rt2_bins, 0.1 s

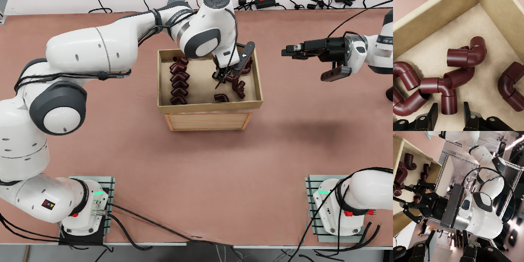R 429 -247 404, 0 100 0, -34 0 94, 41. L 442 -65 233, -5 -16 -99, -86 51 -4, 40. Camera -55 34 1047, 32 2 -95, -1 -100 -2

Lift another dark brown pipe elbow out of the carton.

0 128 128 128 128 128 128 137 128 128 128 128 128 128 253
